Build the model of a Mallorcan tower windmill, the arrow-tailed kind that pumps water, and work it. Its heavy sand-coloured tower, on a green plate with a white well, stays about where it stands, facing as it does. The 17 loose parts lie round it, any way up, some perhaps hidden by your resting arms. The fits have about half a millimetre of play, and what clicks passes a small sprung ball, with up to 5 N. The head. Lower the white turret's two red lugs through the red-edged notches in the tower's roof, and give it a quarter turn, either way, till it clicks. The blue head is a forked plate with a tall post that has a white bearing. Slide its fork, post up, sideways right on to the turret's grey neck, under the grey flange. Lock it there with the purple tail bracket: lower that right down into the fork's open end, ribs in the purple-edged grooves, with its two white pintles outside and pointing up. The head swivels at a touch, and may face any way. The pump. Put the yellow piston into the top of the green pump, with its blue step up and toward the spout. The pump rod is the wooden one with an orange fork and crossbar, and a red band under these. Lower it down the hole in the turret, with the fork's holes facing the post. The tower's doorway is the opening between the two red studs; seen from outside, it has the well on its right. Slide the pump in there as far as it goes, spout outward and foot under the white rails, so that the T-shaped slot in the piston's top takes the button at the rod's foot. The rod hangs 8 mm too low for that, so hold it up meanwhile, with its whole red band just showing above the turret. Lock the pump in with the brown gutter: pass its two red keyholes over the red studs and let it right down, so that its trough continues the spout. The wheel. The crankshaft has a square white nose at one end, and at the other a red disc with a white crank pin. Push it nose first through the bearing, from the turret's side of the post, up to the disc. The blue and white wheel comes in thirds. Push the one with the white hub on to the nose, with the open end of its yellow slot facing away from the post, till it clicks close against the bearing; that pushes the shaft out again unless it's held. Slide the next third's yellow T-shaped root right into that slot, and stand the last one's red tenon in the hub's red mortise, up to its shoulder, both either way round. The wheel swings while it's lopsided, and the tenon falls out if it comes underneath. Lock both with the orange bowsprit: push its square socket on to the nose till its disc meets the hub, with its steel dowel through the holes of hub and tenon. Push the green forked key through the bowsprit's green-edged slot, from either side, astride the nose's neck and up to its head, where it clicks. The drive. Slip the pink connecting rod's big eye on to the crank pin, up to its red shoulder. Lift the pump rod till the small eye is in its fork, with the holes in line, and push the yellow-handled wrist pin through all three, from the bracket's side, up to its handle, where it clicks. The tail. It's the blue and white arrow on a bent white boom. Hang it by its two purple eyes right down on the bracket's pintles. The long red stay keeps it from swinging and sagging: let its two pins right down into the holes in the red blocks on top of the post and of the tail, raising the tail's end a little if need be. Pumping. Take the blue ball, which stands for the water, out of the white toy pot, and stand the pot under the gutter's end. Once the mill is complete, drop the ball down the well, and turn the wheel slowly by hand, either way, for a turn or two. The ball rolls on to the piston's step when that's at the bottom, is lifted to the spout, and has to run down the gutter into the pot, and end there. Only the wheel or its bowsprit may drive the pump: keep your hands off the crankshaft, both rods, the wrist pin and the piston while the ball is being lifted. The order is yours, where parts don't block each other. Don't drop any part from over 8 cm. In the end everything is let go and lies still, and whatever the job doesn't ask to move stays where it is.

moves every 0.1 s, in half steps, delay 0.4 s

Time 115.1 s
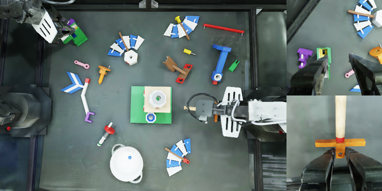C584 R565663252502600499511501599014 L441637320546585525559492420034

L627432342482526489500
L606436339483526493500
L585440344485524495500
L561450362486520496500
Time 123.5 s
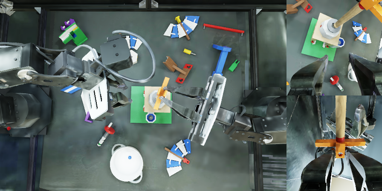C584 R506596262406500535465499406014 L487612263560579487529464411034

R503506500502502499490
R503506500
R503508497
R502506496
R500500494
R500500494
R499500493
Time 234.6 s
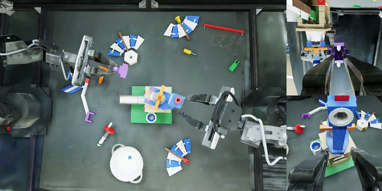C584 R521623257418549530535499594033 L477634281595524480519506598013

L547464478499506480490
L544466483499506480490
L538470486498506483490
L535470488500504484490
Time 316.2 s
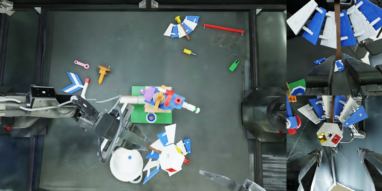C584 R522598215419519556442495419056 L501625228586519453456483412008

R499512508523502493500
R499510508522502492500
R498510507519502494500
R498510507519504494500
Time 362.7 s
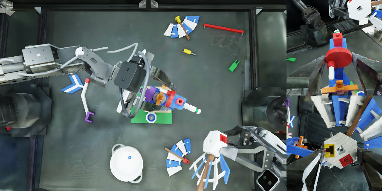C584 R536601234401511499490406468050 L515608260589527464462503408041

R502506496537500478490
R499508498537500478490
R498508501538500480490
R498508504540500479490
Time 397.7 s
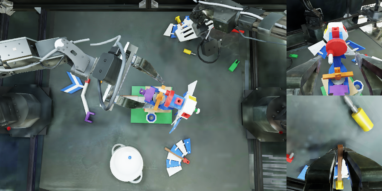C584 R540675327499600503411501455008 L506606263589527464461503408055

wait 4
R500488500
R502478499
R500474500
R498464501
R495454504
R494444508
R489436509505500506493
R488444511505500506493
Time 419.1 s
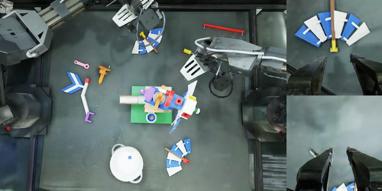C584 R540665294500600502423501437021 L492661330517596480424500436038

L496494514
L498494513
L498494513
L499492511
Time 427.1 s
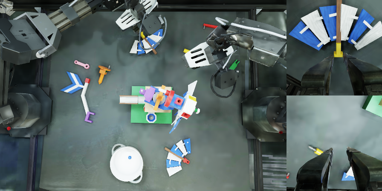C584 R537651293482598492408480466021 L493666330514597480422498437015

R491460508492520512500 L508484485489488494490
R489456509492522515500 L510482475484484490490
R489460509493520514500 L504488478485486492490
R489460509495520512500 L500490479483486493490
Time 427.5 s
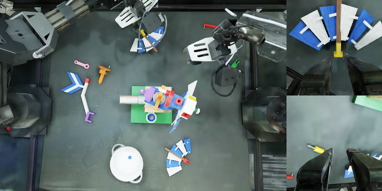C584 R536646294476597490406474476021 L493664331515597482423500437015

R490460506492522512500 L502492477483484493490
R488456508492524515500 L502490477482482492490
R489460509493520514500 L500494479483484493490
R489460509495520512500 L500494479482484492490
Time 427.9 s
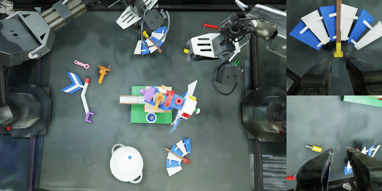C584 R535641295469594489406468489021 L496660326523594476428500431015

R489458509493522514500 L500492476481484493490
R489456509492522515500 L502490477479482491490
R489460509493520514500 L500492482483486493490
R491458508493520514500 L500494482483484493490
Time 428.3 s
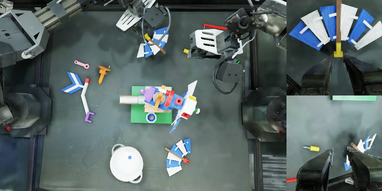C584 R534636295462592489408462502021 L497657322530591470434497425015

R491456508493522514500 L502490477481484493490
R488454508492524515500 L502492475479482491490
R489460509492520512500 L501492480483484493490
R489460509493520514500 L501494480483484493490
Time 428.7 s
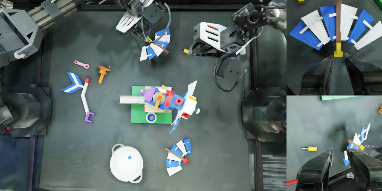C584 R533630295455589489411457514021 L499654319537586465440493420015

R489456509493520514500 L502492477481484493490
R489454509492522515500 L502492477479482491490
R489458509493520514500 L500494482481484493490
R491458511493520514500 L501494480481484493490
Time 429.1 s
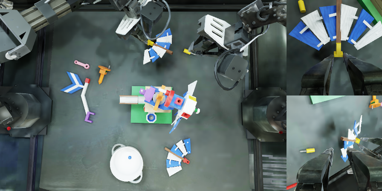C584 R531625295450586491415453525021 L500652314545580461446489416015

R491456511493522514500 L503492479481484493490
R488454511492524515500 L503492476481482493490
R489458509493520514500 L503492482482484494490
R492470509496512511500 L503494479481484493490
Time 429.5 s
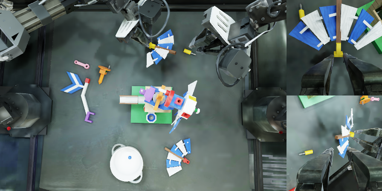C584 R530620296444582493422450537021 L501649310552574457453484414015

R495480507498506507500 L505494475479482491490
R495484507500504506500 L505490472478482490490
R495486507500504506500 L503494479483486493490
R495486507501504504500 L504498478483488493490
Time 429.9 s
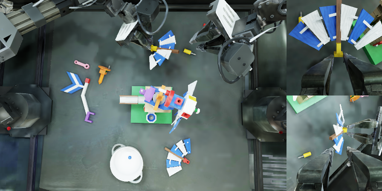C584 R529615296439579496428447546021 L502646307560567456459478411015

R497486508498504504500 L506496476481486493490
R497490505 L508496472481486493490
R498494504 L505498472483488493490
L505498472485488495490
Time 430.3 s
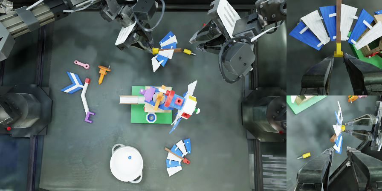C584 R529615296438579496429447546021 L503643304567559456466472410015

L505500475485490495490
L504500478485492495490
L501502480486492496490
L501504480487492498490
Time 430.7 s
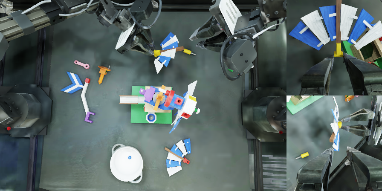C584 R529613297437578497431446548021 L505641301573553457472466410015

L501504483489492496490
L502508485490494498490
L501510486492496499490
L501510486492496499490
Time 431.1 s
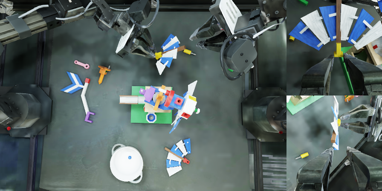C584 R529613297437578497431446548021 L506638298578546458476461411015

L501508486492496499490
L501510486492496499490
L499508487492496499490
L498510486493496498490
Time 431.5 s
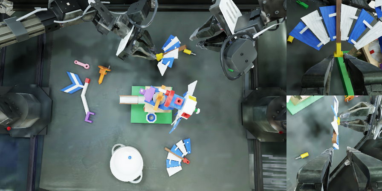C584 R529613297437578497431446548021 L506637296581543460478458412015

L499510487493496498490
L501510486492496499490
L499512487492496499490
L501512486492498499490
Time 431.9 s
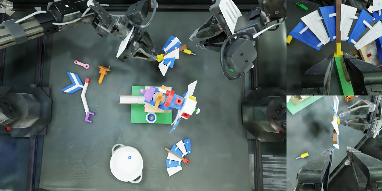C584 R528613297437578497431446548021 L507636295582541461480456412015

L499510487492496499490
L499512487492496499490
L498512489494498500490
L499514493
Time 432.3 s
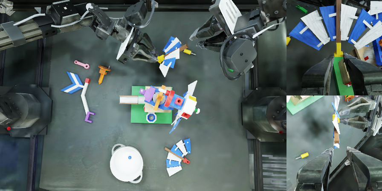C584 R528613297437578497431446548021 L507635294584538462481454413015

L498516494
L498516494
L498516494
L499514496
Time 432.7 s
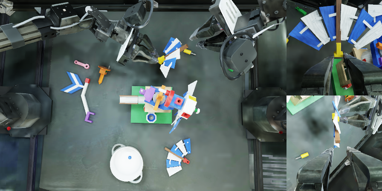C584 R528613297437578497431446548021 L507634293585536462482452414015

L499514498
L499512498
L499510498
L499506498
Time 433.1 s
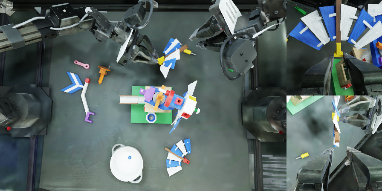C584 R528613297437578497431446548021 L507635292585536462482452414015

hold
hold
hold
hold
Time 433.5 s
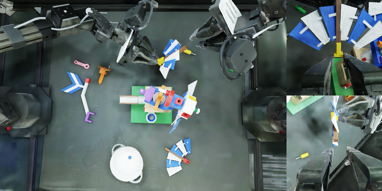C584 R528613297437578497431446548021 L507636292585536462482451414015

hold
R496508498502502499500
R493514495503502497500
R489522491502502496500
R492526488
R493526492500502494500
R495526494500502494500
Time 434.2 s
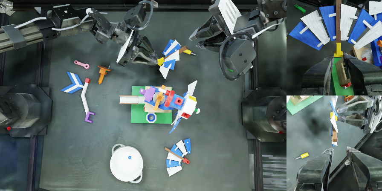C584 R528613297437578498431446548021 L507636292585536462482451415015

R498522494
R499520496
R497520497
R496522498
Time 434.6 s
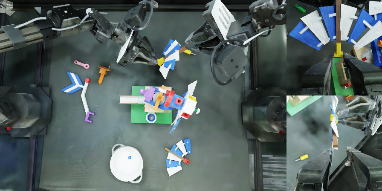C584 R526615296438579499431446548021 L507636292585536462482451415015

R496520498
R497520497
R499518498
R499518498
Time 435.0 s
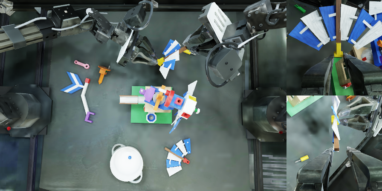C584 R525617295439579500431446548021 L507636292585536462482451415015

R499518498
R500518497
R500516497
R497514497
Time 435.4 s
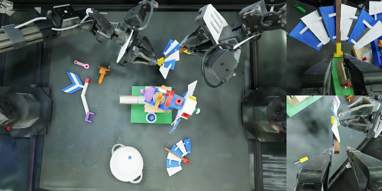C584 R524619295439579500431446548021 L507636292585536462482451415015

R500514497
R499514496
R499516498
R497516497
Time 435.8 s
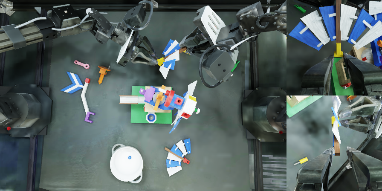C584 R523620296439579500431446548021 L507636292585536462482451415015

R500516497
R502512496
R503512497
R503512497
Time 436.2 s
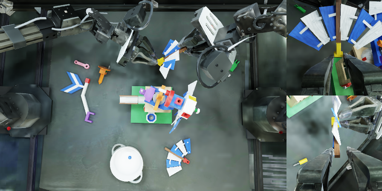C584 R522621296439579500431446548021 L507636292585536462482451415015

R503510497
R504510499
R503506497
R502502499
hold
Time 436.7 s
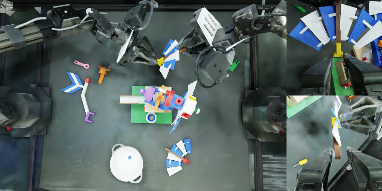C584 R522622295439579500430447548021 L507636292585536462482451415015

hold
hold
R500500500502500499487
R500498500502500499487
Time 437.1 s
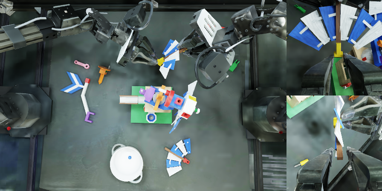C584 R522623295440580500430447548021 L507636292585536462482451415015

R500500500500502500493
hold
hold
hold
R500500500500500500492
